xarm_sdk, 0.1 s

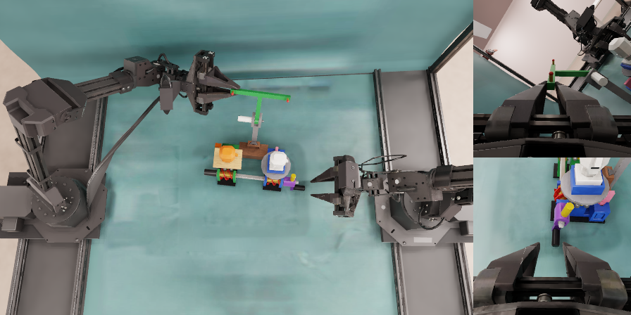R 42 -198 70, 5 80 -59, 100 -7 0, 31. L 243 16 237, -33 -93 14, -57 7 -82, 10. Camera -159 -6 1039, 28 2 -96, 1 -100 -1
right.set_servo_cartesian([41.9, -197.6, 69.7, -179.5, -53.6, 85.9])
right.set_gripper_position(380)
left.set_servo_cartesian([243.4, 15.5, 237.2, -80.1, -33.9, 155.2])
left.set_gripper_position(116)

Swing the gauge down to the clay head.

right.set_servo_cartesian([42.6, -205.4, 73.9, -179.0, -52.9, 84.8])
left.set_servo_cartesian([243.5, 15.4, 237.2, -80.1, -33.9, 155.2])
left.set_gripper_position(0)
